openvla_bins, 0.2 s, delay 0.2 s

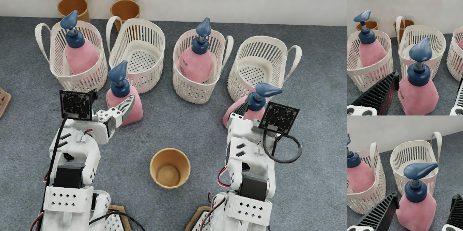R 144 -12 436, 22 -68 70, 96 26 -5, 58. L -116 -35 431, 5 -73 69, 100 9 3, 58. Camera 553, 6 -42 -90

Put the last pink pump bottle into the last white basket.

133 123 143 134 129 127 131 130 122 145 131 128 128 131
